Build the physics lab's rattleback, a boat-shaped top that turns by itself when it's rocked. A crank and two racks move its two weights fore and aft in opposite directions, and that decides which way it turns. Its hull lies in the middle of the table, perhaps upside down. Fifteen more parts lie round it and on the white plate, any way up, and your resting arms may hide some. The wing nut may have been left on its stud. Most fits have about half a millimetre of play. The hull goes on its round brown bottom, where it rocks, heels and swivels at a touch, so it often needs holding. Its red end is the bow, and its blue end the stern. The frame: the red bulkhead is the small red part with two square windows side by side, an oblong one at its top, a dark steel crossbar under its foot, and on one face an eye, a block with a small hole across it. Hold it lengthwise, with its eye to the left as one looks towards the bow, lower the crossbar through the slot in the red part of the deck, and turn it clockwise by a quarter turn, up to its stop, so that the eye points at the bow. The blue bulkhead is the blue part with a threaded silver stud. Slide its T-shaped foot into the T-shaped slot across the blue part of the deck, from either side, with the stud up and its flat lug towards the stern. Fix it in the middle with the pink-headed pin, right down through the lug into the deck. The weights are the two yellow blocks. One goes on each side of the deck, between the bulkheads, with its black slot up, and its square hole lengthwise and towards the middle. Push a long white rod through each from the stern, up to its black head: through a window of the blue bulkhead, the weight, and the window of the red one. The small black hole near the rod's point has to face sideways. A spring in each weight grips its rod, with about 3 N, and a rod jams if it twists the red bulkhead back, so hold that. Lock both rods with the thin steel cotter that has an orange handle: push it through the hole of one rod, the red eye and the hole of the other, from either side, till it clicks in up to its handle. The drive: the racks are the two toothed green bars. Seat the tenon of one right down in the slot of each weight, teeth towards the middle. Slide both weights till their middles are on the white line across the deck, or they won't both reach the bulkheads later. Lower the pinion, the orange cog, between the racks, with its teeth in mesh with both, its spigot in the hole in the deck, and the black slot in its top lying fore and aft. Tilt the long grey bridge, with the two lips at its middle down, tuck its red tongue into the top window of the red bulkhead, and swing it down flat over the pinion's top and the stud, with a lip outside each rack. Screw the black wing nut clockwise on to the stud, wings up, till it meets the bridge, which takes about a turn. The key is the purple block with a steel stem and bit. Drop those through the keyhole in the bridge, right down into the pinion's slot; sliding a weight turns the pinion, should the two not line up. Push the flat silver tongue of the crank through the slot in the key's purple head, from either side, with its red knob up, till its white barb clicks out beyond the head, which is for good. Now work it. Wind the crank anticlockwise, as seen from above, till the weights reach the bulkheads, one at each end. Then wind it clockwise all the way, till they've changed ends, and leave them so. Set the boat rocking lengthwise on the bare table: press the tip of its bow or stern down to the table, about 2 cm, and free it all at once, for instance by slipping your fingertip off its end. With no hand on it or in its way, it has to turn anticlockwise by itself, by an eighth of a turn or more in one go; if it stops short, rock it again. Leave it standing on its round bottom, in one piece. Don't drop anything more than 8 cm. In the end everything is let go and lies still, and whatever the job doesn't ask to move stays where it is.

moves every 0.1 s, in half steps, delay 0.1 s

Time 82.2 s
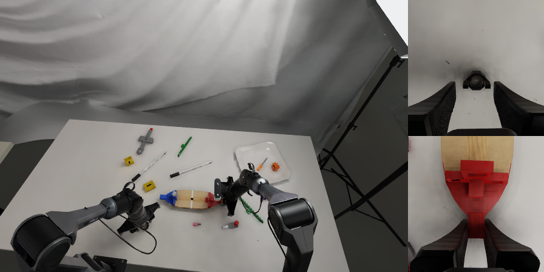C551 R527728342464593502507500600018 L448723318500600501577500564049

R494500465499536503490 L499472552530532507505
R492500466499536503490 L504478558534536506500
R490500471498532501490 L512480561536538505500
R490498476500530500490 L516478559535540503500
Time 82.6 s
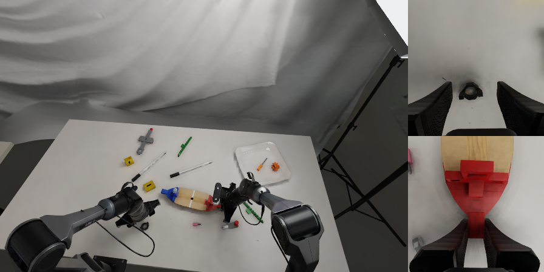C551 R526728336465593509525500597018 L447720324497599514586496551056

R492498484500522500490 L519478553533540504500
R494500487500516500490 L522478549532542502500
R496500495501510502490 L527478545532542502500
L530476543532542502500
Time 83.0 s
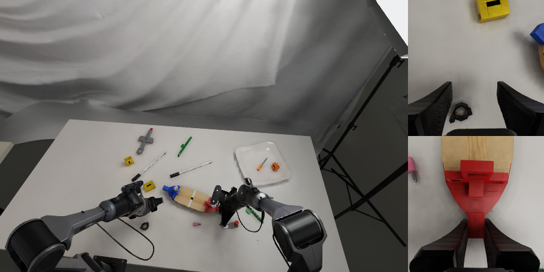C551 R525728334466593512536501593018 L449718332499596530595491531056

L535474539530542501500
L538470537530542501500
L543470533529544499500
L546470526527544500500
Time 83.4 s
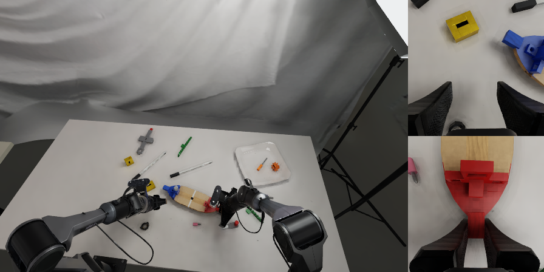C551 R525728333466593512537501593018 L453717338506591542599490508056

L551470522527546500500
L552468519527546500500
L553470512526546498500
L555470508524546499500
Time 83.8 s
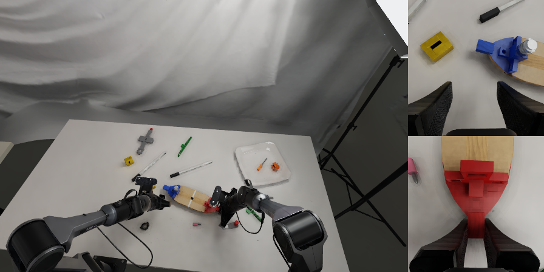C551 R525728333466593513537501593018 L460714341516585550598491483056

L558470500523546497500
L559470498523546497500
L560472491521546497500
L560470486521546497500
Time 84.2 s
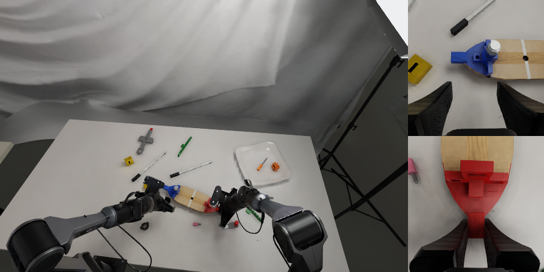C551 R525728333466593513537501593018 L468712341529580553591495458056

L560472482518546496500
L558474478518546496500
L556478477516546497500
L551482477516546497500
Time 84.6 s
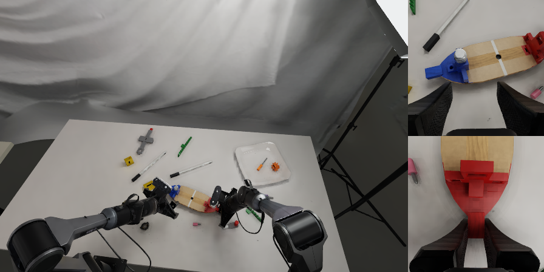C551 R524728333466593513537501593018 L476710338542576550578498437056

L549488478516546497500
L546496480514546497500
L541504480511546499500
L537508480506546499500
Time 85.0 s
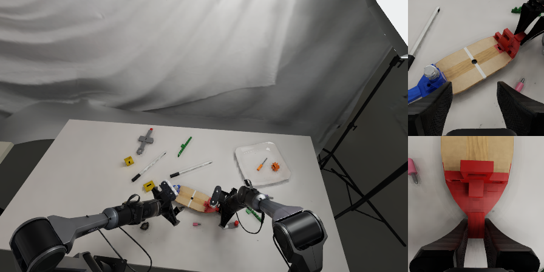C551 R524728333466593513537501593018 L484710335555572542559503419056

L532512475504548500500
L532512473504548498500
L530510470503548496500
L527508469502548495500
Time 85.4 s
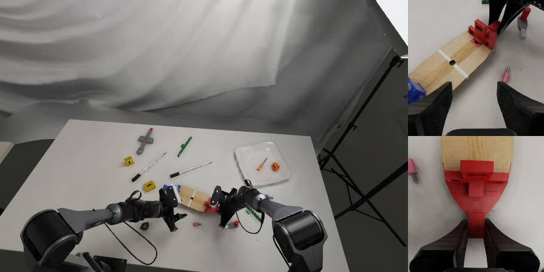C551 R524728333466593513537501593018 L487714329563573527536503407056

L524506466500548496500
L519504466499544494500
L513500476500532496500
L515500486502524495500
